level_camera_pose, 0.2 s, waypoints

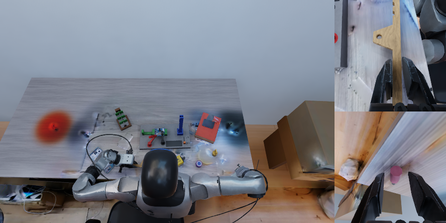R 375 1034 204, 28 94 19, -55 0 83, 33. L -189 1005 245, 71 70 -9, -12 0 -99, 13. Camera 1049, -2 87 50, 100 2 0
R594759301528594519445500583033 L453751311571570491488500401013

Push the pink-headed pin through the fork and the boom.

R594759301529594518446500584030 L453751311571570491487500401000
